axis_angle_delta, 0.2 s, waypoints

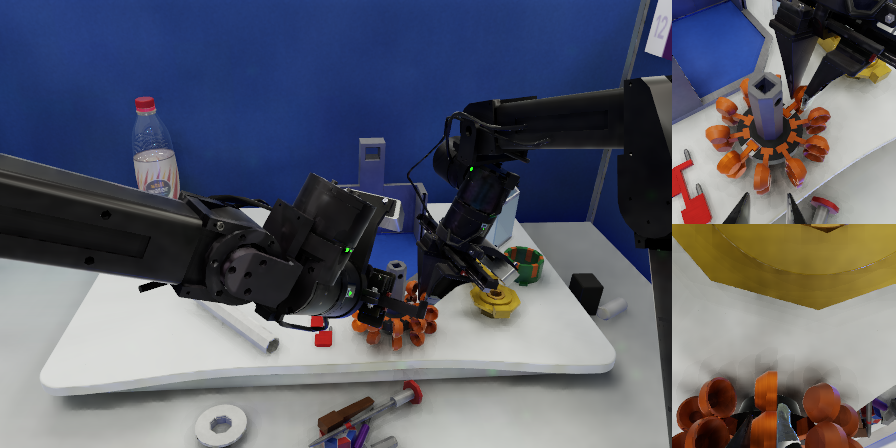R 359 -133 38, -8 38 -92, -97 -24 -2, 11. L 274 -42 111, 68 -46 -57, -56 -83 1, 20. Camera -209 29 465, 88 -6 -48, -7 -100 0

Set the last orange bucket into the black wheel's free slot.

right position: -0.5 0.0 0.0; rotation: 0.00 0.02 -1.00 7.1; gripper: 0.0
left position: -1.0 2.4 0.8; rotation: 0.92 0.28 -0.26 0.5; gripper: 2.0
